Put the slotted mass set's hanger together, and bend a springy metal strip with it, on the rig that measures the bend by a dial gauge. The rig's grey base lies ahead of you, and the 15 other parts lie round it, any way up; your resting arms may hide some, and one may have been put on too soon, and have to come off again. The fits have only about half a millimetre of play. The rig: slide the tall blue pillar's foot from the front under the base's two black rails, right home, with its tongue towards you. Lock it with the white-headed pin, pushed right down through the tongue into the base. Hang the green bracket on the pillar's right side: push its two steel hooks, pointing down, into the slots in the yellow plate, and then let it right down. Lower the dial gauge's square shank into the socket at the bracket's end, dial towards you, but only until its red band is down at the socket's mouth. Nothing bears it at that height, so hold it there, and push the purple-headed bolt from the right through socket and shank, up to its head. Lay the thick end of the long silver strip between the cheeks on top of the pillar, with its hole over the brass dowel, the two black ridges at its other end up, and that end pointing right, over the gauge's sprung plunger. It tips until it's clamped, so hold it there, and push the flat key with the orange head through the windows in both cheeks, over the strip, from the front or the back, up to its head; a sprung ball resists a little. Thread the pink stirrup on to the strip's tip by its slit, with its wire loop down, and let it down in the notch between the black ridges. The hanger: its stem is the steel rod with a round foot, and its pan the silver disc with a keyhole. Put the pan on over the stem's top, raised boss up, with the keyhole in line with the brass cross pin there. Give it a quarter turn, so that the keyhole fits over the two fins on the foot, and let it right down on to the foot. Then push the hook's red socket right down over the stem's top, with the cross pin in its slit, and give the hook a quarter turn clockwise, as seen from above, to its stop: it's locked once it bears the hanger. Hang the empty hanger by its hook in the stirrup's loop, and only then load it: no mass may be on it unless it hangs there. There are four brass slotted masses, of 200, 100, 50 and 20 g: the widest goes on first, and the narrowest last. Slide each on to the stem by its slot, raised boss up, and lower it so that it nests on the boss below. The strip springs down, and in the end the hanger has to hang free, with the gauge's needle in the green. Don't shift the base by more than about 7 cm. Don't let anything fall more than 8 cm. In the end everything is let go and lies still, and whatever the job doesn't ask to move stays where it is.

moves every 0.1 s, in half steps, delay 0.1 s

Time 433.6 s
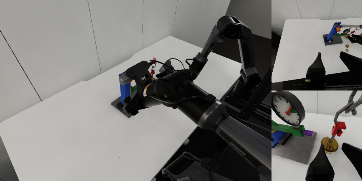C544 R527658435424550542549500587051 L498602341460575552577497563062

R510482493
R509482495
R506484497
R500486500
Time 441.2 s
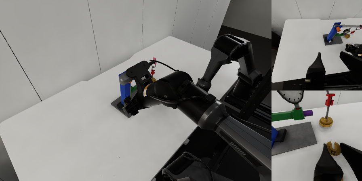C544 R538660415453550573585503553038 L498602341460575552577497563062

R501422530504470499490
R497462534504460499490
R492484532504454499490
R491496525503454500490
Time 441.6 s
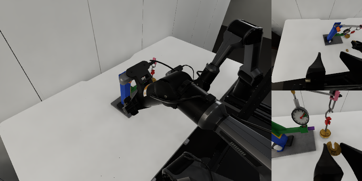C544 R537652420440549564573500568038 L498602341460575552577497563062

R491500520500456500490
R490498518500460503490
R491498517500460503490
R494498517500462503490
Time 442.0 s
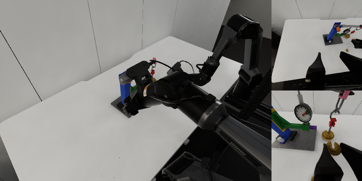C544 R536653425428550548555500583038 L498602341460575552577497563062

R493498515500462503490
R493498515500462503490
R493498515500462503490
R494500514499462501490
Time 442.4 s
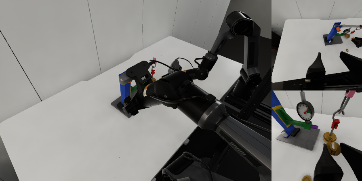C544 R534654429419549532537500593038 L498602341460575552577497563062

R496502513499462501490
R496502513500462500490
R493502515501462501490
R490502518501462501490
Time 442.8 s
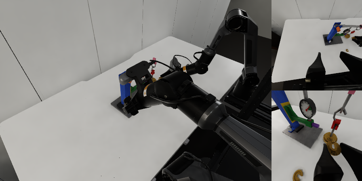C544 R534655432414550514517501599038 L498602341460575552577497563062

R490504518501464501490
R493502513501474501490
R490502504499484501490
R486504503499492501490
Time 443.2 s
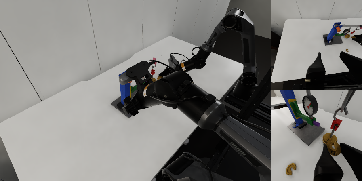C544 R533656434413550500501501600038 L498602341460575552577497563062

R482504501
R483504503
R483504503
R482502504
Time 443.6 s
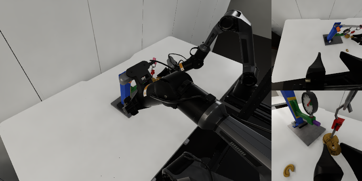C544 R531658435413550499499501600038 L498602341460575552577497563062

R484500501
R489496500
R493494498
R494494500
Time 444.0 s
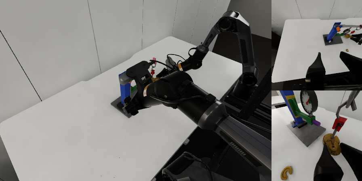C544 R530659435413550499499501600038 L498602341460575552577497563062

R494494500
R494494500
R494494500
R497496500
R497496500
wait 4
R493498504
R486498505501500499490
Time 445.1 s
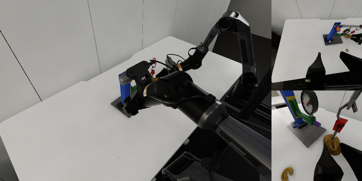C544 R529658435413549498499501600038 L498602341460575552577497563062

R481500507
R482506504
R482508504
R483510503
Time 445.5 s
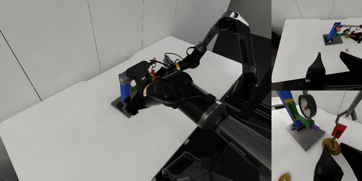C544 R526657436413549499499500600038 L498602341460575552577497563062

R483508503
R482508501
R484508501
R490510501
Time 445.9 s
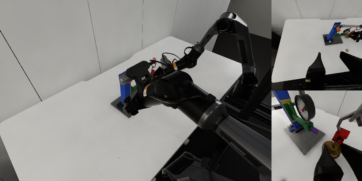C544 R522657437413549499499500600038 L498602341460575552577497563062

R493510501
R494510500
R497510500
R500512500
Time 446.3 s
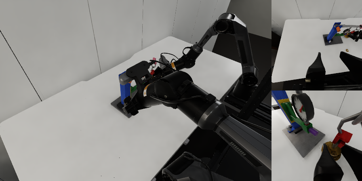C544 R521658437413549499499500600038 L498602341460575552577497563062

R501514501
R504516501
R504514501
R507512502
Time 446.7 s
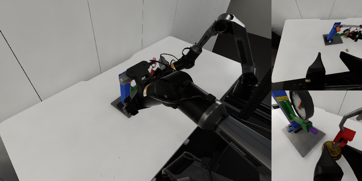C544 R521660437414550499499501600038 L498602341460575552577497563062

R504506501
R504504501
R504504501
R504504501
R504504501
R504504501
R504504501
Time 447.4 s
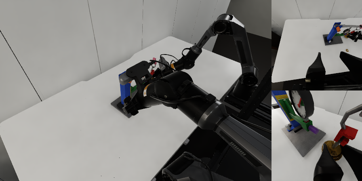C544 R521660437413550499499501600038 L498602341460575552577497563062

R504504499
R504504499
R503504497
R503504497
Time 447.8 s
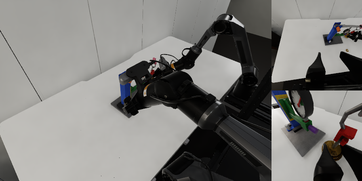C544 R521660437413550499499501600038 L498602341460575552577497563062

R503502497
R503502497
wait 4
R500500500500500500505
hold
R500500500500500500509
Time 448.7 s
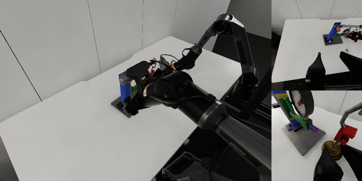C544 R522660437413550499499501600038 L498602341460575552577497563062

hold
R500498500500500500514
hold
R500498500500500500496
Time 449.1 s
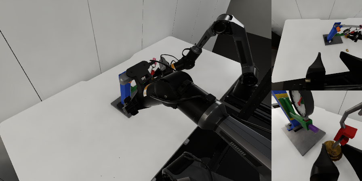C544 R522660437413550499499501600051 L498602341460575552577497563062

R500498500500500500491
hold
hold
R501494499
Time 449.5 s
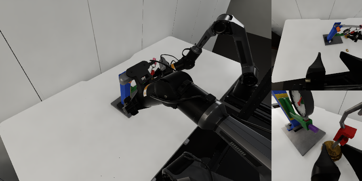C544 R522660437413550498499501600042 L498602341460575552577497563062

R503488500
R511484500
R518482502
R524486502
R523486503
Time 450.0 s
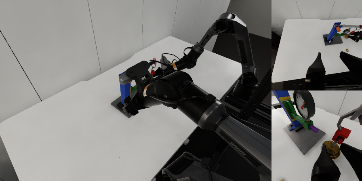C544 R524658437413550499499500600042 L498602341460575552577497563062

R520488503
R511490503
R510488502
R511488500
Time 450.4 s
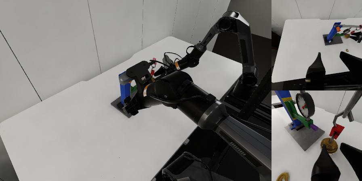C544 R527657437414551499499500600042 L498602341460575552577497563062

R513486502
R511486500
R507488502
R501492501
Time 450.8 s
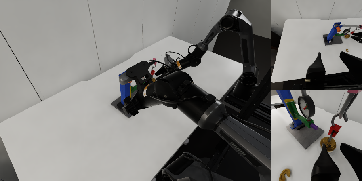C544 R529656437414551499499500600042 L498602341460575552577497563062

R499494501
R499494501
R499494501
R499494501
R499496501
hold
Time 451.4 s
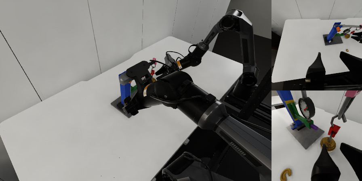C544 R529655437414550499499501600042 L498602341460575552577497563062

hold
hold
R520488500
R540478501
R561466500
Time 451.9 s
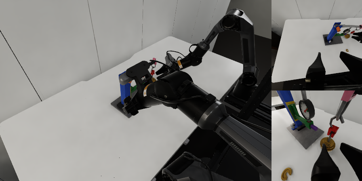C544 R531653437413550499499501600042 L498602341460575552577497563062

R571462499
R571464499
R550484497503504486500
R528504495506510472500
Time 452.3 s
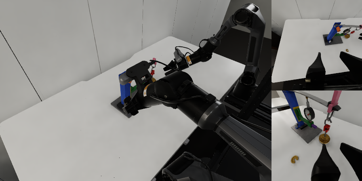C544 R542646437413550500499500600042 L498602341460575552577497563062

R506526489506514461500
R492542483505516456500
R484544471502518453500
R482540461501518455500
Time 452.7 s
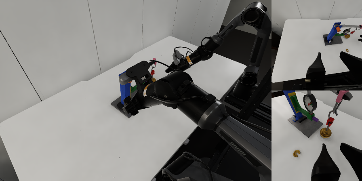C544 R542651433427568507505495600042 L498602341460575552577497563062

R490536443498516455500
R500534431495512455500
R505528448495508466500
R512526444494506467500
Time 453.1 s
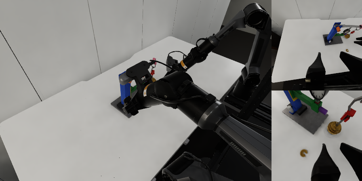C544 R541655423444583510509495599042 L498602341460575552577497563062

R518524435491506467500
R517522434491504467500
R521520433491502470500
R522516437492500472500
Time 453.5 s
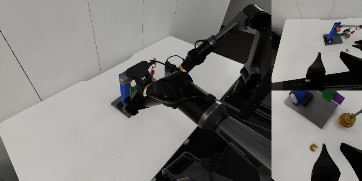C544 R543657414457590507512498599042 L498602341460575552577497563062

R522514440493498473500
R519514448493498476500
R515512466495498483500
R512516475496500487500
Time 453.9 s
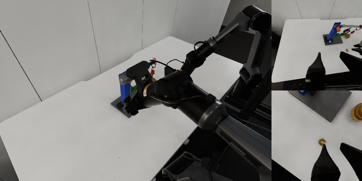C544 R546658406467594504511500599042 L498602341460575552577497563062

R509520478497498489500
R508522476497498489500
R507520479497500489500
R506514483499500490500
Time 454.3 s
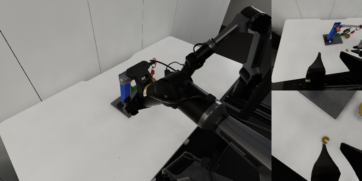C544 R547660403470595503509500600042 L498602341460575552577497563062

R503516492499502493500
R501520496499502493500
R499524499
R497520497
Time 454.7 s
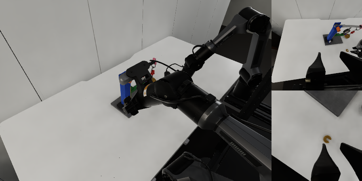C544 R548662402473596502510500600042 L498602341460575552577497563062

R494512497
R494506497
R494506497
R496506499
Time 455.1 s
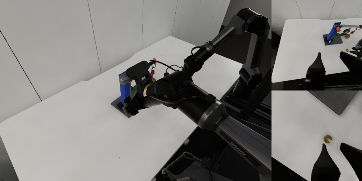C544 R548663402473596502510500599042 L498602341460575552577497563062

R496506499
R497504497
hold
hold
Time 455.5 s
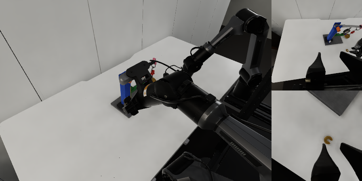C544 R547664402473596502510500599042 L498602341460575552577497563062

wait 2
R499514499
R493526498
R490530498
R487524498
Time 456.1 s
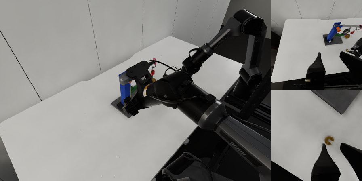C544 R547667402475597502512501599042 L498602341460575552577497563062

R489518500
R489516500
R490516501
R491510503501498504500
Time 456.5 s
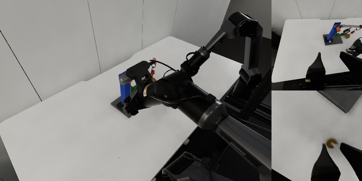C544 R546671401475597502512501599042 L498602341460575552577497563062

R491508503
R493506501
R496506501
R497504503
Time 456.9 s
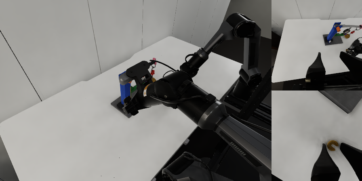C544 R545672402474597502512501599042 L498602341460575552577497563062

R497500503501498501493
R497500503501498501493
R497500503501498501492
R499500501501498501495
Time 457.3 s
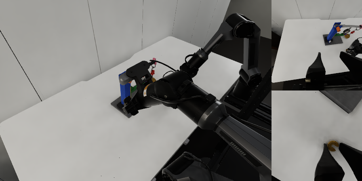C544 R545672402474597502512501599034 L498602341460575552577497563062

R497500500500498503493
R497500500500500503495
R500500500500500500494
R503500500500500500494
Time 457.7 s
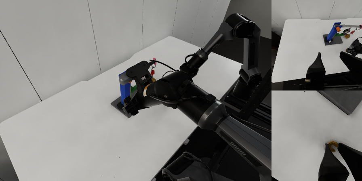C544 R545672402473596502511501599029 L498602341460575552577497563062

R503500500501500499472
R503502500500500497472
R504502501499500499473
hold
